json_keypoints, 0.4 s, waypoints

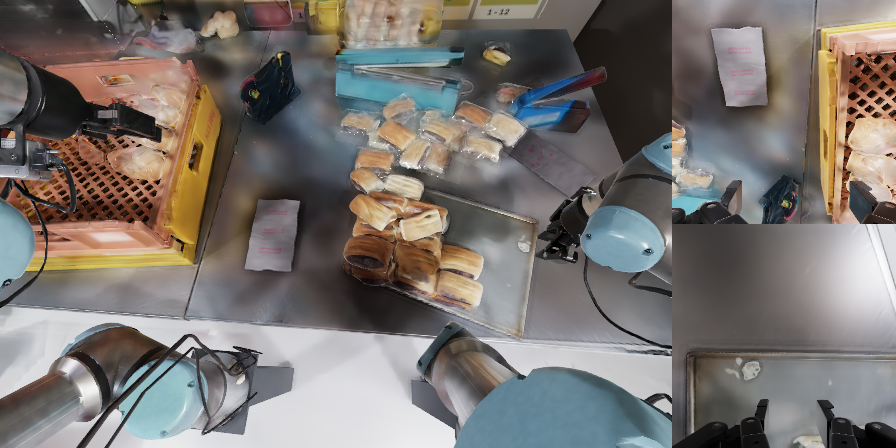R 349 -410 132, 0 0 -100, -95 30 0, 43. L 374 368 418, 47 0 -88, 0 100 0, 87. Camera 72 -3 757, 43 8 -90, 9 -99 -5
{"right": {"points": [349.2, -410.7, 251.6, 379.0, -419.6, 131.5, 319.0, -400.9, 131.7]}, "left": {"points": [317.4, 368.4, 523.8, 374.4, 422.0, 418.1, 374.3, 314.7, 418.1]}}

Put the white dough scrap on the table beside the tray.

{"right": {"points": [397.0, -438.0, 177.0, 426.7, -447.0, 56.8, 366.0, -428.4, 57.2]}}
